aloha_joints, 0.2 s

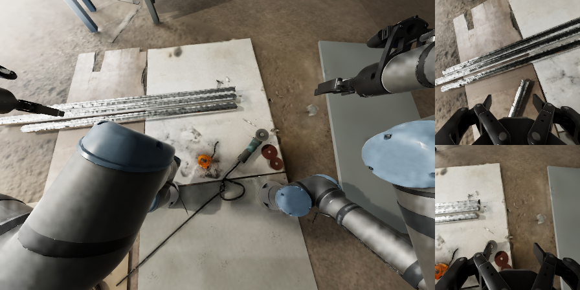R joints -72 -54 -112 -78 82 16, 370 -370 429, 45 -1 -89, -1 -100 1, 88. L joints -19 -73 -105 -77 77 79, 325 651 374, 28 15 -95, -15 -97 -20, 88. Camera 80 2 782, 27 1 -96, 1 -100 -1
[-0.335, -1.278, -1.838, -1.350, 1.351, 1.377, 1.00, -1.260, -0.936, -1.962, -1.366, 1.425, 0.278, 1.00]

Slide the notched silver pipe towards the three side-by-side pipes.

[-0.154, -1.429, -1.802, -1.289, 1.401, 1.648, 1.00, -1.260, -0.936, -1.962, -1.366, 1.425, 0.278, 1.00]
